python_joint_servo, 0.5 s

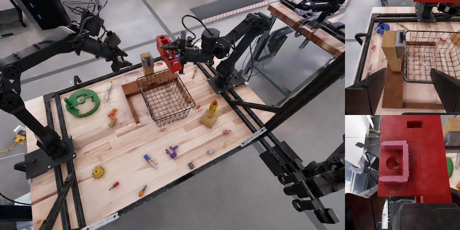R joints 8 54 32 23 40 89, 70 -127 309, 54 84 -1, 0 -1 -100, 58. L joints 28 98 94 -42 21 20, 159 16 264, -2 -73 -68, -100 2 0, 61. Camera -445 102 774, 44 -23 -87, -46 -89 1
right.servo_j([0.134, 0.949, 0.557, 0.401, 0.704, 1.554])
right.gripper.move(0.058)
left.servo_j([0.480, 1.714, 1.634, -0.727, 0.365, 0.346])
left.gripper.move(0.061)

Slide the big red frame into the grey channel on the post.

right.servo_j([0.054, 1.271, 0.587, 0.686, 0.627, 1.564])
right.gripper.move(0.017)
left.gripper.move(0.062)
